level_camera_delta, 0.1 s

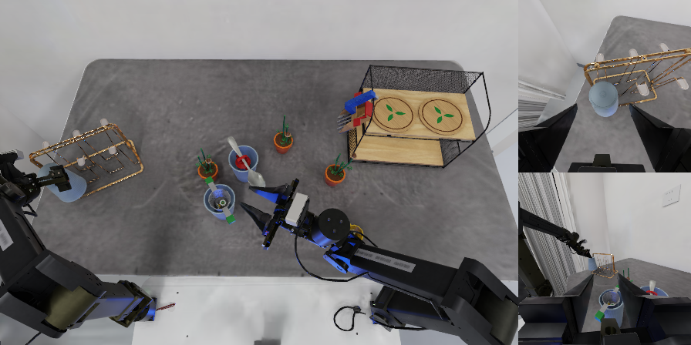R -26 649 231, -90 -8 43, 42 14 90, 39. L -550 720 306, -21 78 60, 96 3 29, 90. Camera 887, -1 91 41, 100 1 0

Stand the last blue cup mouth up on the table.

R503488500509496511501 L500500500500500500501
